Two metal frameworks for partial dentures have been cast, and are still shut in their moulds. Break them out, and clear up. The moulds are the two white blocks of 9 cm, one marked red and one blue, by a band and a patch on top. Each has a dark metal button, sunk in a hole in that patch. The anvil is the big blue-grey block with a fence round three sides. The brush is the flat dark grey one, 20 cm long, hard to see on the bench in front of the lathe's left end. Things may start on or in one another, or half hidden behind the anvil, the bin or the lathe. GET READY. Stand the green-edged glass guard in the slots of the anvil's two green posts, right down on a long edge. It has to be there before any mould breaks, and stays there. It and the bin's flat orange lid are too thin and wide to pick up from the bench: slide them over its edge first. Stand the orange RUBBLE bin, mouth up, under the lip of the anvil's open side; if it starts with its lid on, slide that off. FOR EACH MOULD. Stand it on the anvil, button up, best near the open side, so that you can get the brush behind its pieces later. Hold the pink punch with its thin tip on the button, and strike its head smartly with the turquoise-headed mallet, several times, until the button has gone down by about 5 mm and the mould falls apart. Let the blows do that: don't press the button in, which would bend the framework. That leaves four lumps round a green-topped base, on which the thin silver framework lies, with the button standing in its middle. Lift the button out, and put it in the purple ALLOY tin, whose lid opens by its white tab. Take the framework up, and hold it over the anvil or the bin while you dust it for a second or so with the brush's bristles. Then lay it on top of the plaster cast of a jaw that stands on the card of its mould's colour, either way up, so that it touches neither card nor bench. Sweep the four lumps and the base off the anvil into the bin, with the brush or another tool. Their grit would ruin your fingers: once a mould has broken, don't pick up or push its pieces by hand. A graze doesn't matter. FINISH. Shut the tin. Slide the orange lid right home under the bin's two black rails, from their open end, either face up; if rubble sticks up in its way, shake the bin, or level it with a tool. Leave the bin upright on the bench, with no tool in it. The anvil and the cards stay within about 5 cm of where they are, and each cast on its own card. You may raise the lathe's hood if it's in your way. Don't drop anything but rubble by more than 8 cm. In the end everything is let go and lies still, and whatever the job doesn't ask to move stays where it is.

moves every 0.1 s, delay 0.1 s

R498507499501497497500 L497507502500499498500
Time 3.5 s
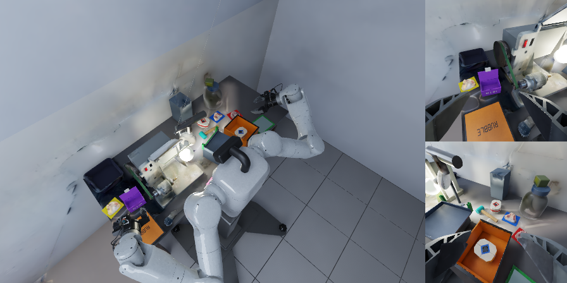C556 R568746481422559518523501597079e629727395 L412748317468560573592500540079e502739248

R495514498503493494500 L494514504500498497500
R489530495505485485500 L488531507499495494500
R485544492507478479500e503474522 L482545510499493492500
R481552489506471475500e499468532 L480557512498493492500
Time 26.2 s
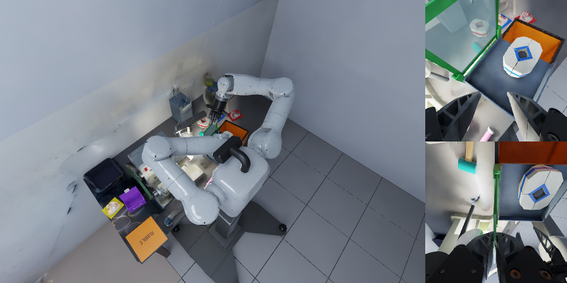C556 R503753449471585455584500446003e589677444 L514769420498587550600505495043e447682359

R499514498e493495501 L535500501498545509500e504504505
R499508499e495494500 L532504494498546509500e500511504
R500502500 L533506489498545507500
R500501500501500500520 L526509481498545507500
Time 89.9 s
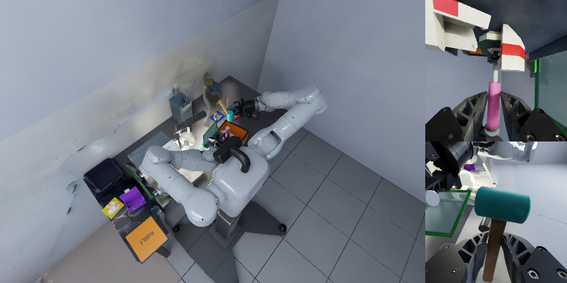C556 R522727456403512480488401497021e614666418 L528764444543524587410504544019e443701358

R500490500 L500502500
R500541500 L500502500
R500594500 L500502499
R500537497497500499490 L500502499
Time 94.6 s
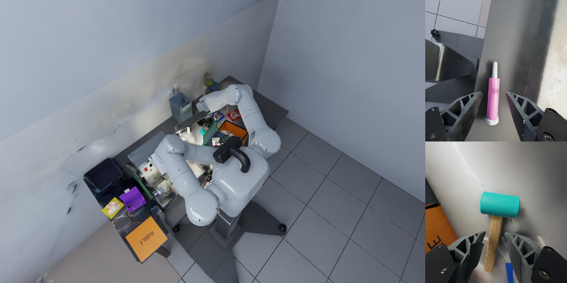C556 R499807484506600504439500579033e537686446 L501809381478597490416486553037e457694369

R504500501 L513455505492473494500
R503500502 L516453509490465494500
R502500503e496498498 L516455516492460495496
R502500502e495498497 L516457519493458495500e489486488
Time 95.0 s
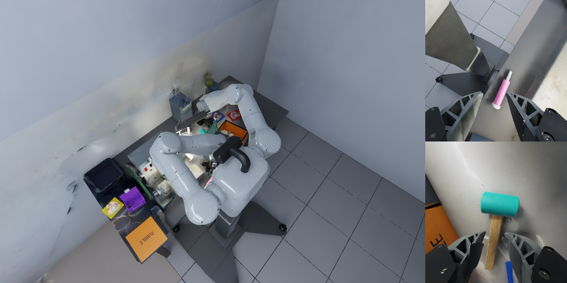C556 R499806484506600504439501579033e537685446 L508791381495595469401500513037e454685366

R500499502 L516461521494457496500e485495487
L521465523495455496500
L522471527497454498500
L521475530499454500500
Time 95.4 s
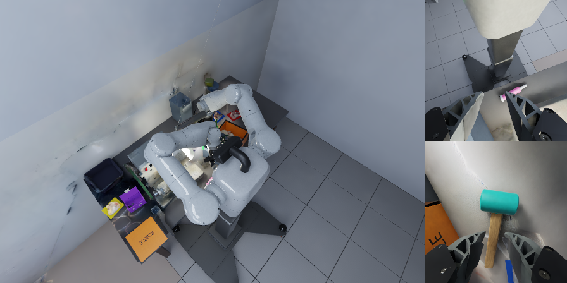C556 R499806485506600504439500579033e537685446 L515776387520591465410503457034e450681361

L519481533501455501500e488505491
L518485534502456502500e488511494
L520489536501455500500
L517494539501455501500
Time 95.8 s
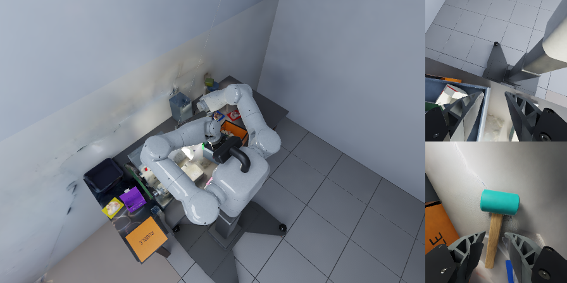C556 R500806485506600504439501579033e536685446 L523768402536592486459503409034e447680358

L512499543500456502500
L511502544500457501500e504541515
L507504548500456499500e506545515
L508504547499455495500
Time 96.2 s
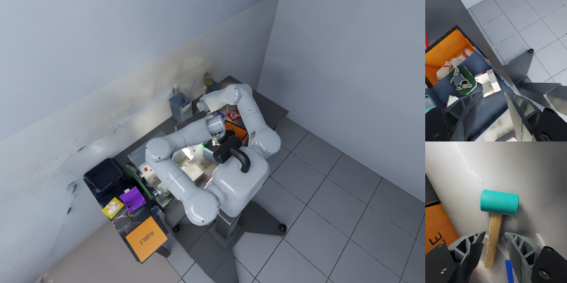C556 R499806485506600504439500579033e536685446 L527767423532593516533505406034e448690362

Re494498497 L502505546500458496500
Re494498497 L495506547500457497500
L495507536499466497500e518498513
L495506526499474497500e516486510
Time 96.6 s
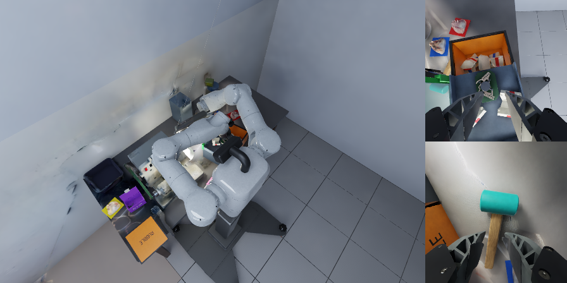C556 R499806485506600504439500579033e535684445 L528768437526592530571502430034e452698366

L493503514501489501500
L497502504
hold
hold
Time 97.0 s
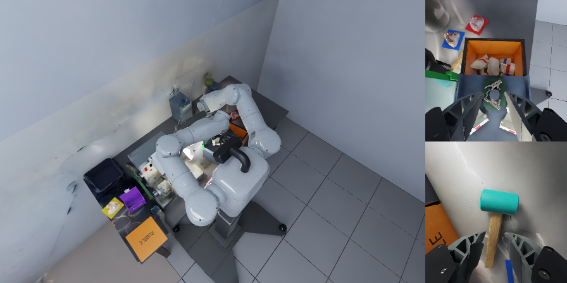C556 R500806485506600504439500579033e535684445 L527769444522591535585500448034e456694369

hold
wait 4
L499509499500501500500
L499519498500502500500
L499524497
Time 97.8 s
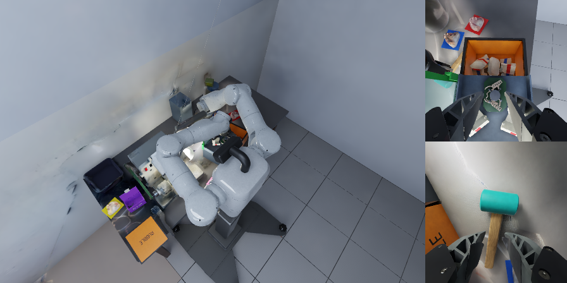C556 R499806485506600504439500579033e535684445 L527772444522591535585501447034e456695369

L499524498e504499503
R501493500 L499514499e505491503
R501486500 L497505499
R511476504498492500500 L499500500500500500475
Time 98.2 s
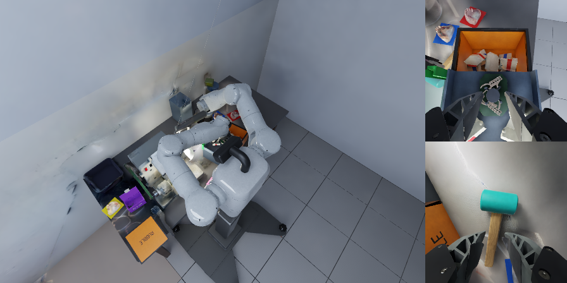C556 R499804485506600504439500579033e536682445 L527779443522591535584500446034e457696370

R522470509497484500500 L500500500499500500475
R535462513496475501500 L500496500500500500487e504488501
R541457512495467502500 L500492500500500500490e503484500
R543456506495462502519 L499482500500501501490
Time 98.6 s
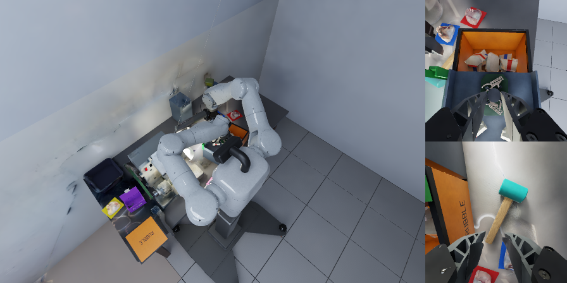C556 R509791488504600500417503556033e544673444 L527778443522591535585499447020e457693370

R541458499496458502519 L500475499500501501490
R534464485496456502511e553475491 L496470496
R528469475496455503500e560482490 L489470493501501502490
R513478460497454504500 L474468483502502506490e486465479
